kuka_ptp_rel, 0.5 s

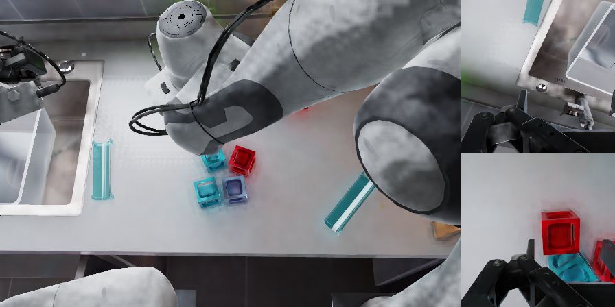R joints 9 19 30 -132 -19 148 -111, 406 108 77, 2 -1 -100, -29 -96 1, 71. L joints 16 -44 10 -158 8 132 -4, 348 402 314, 27 11 -96, -39 92 0, 88. Camera -2 2 912, 37 7 -92, 2 -100 -7

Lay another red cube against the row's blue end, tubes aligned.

R: PTP_REL {A1 0.40, A2 1.44, A3 -0.56, A4 0.33, A5 -1.09, A6 0.65, A7 0.29}
R: GRIP(69.7)
